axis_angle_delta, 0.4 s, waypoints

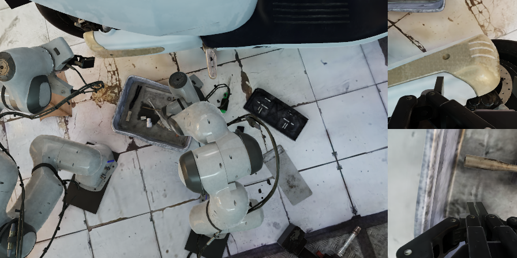R 391 -7 27, 1 -7 -100, -27 96 -7, 7. L 348 367 394, 48 -1 -88, -3 100 -2, 88. Camera 118 -171 1338, 13 8 -99, 35 -94 -3

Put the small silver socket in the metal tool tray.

right position: 0.4 0.5 -0.6; rotation: 0.87 -0.44 -0.23 0.7; gripper: 2.1
